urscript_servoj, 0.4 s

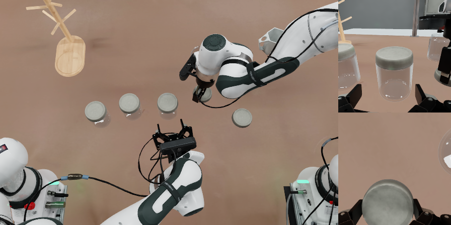R joints 0 40 44 -119 -43 141 16, 390 -116 12, -2 0 -100, 85 -53 -2, 82. L joints 38 -62 -127 -116 30 127 -133, 238 27 72, 94 20 -27, 21 -98 -1, 89. Camera -91 17 1042, 36 1 -93, -1 -100 -1
servoj([0.0032, 0.6944, 0.7747, -2.0843, -0.7517, 2.4559, 0.2801]) # right
rq_move(19) # right
servoj([0.6709, -1.0883, -2.2207, -2.0233, 0.5200, 2.2140, -2.3171]) # left
rq_move(0) # left

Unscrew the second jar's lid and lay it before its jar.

servoj([0.0128, 0.7079, 0.7684, -2.0691, -0.7831, 2.4557, 0.2907]) # right
rq_move(135) # right
servoj([0.6680, -1.1153, -2.2163, -2.0134, 0.5371, 2.2244, -2.3315]) # left
